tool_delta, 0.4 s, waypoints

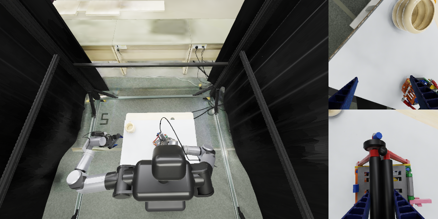R -3 1246 244, -30 86 42, 85 4 52, 36. L -407 1229 243, 27 93 24, 59 -36 72, 85. Camera 1440, 1 91 42, 100 -1 0

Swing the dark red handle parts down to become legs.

R494500509500500499464 L500500500500500500501
